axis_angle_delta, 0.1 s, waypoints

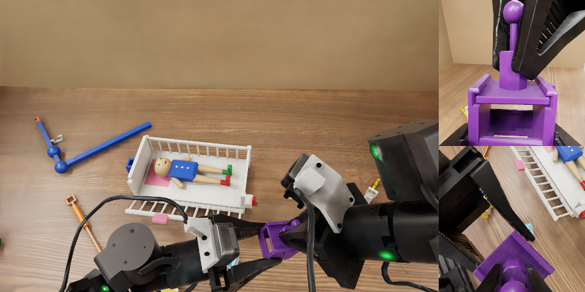R 174 -76 296, 26 63 -73, 85 -51 -14, 16. L 173 -49 252, 24 -97 2, -97 -25 -4, 43. Camera 7 -5 703, 60 6 -80, 5 -100 -4

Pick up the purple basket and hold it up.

right position: 0.2 -0.9 -0.3; rotation: -0.39 0.17 -0.91 0.6; gripper: 1.4
left position: 0.0 0.1 -0.2; rotation: 0.69 0.72 -0.04 0.8; gripper: 3.0
